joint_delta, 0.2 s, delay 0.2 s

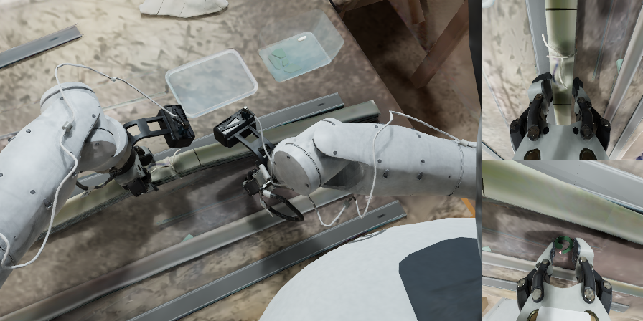R joints -45 -58 21 -105 -47 48 72, 374 -69 13, 33 11 -94, 31 -95 0, 34. L joints 26 -54 -15 -82 37 -43 -54, 435 123 41, 2 -33 -94, -100 -4 0, 36. Camera 70 195 859, 37 -27 -89, -39 -91 11

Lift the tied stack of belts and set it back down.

R500498500504501498498507 L500500500500500500500492
